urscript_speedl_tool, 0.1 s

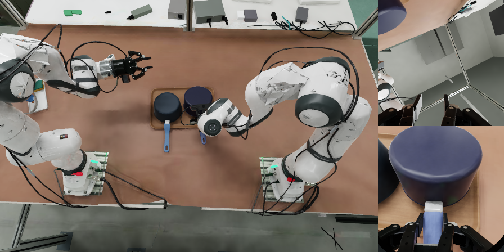R 76 1091 486, -7 86 50, 99 0 13, 36. L -180 831 663, 99 -8 14, -16 -41 90, 40. Camera 1153, 1 93 38, 100 -1 0

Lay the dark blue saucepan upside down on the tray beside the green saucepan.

speedl(in_tool([-0.017, 0.002, 0.019, 0.00, 0.00, 0.00]), a=5) # right
rq_move(255) # right
speedl(in_tool([0.000, 0.000, 0.000, 0.00, 0.00, 0.00]), a=5) # left
rq_move(140) # left
